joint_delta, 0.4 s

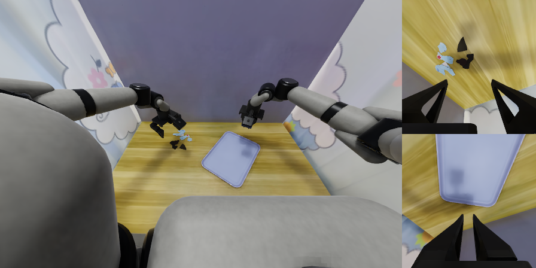R joints -44 41 -37 -90 -30 -37 -90, 537 -167 127, -1 0 -100, 45 89 0, 19. L joints -63 53 -68 -91 -16 -7 -71, 513 225 117, 0 0 -100, -82 58 0, 89. Torso joints 579. Base. Camera 64 61 560, 69 1 -72, 0 -100 -1

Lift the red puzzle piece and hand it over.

R500500500500500500500499 B520498496
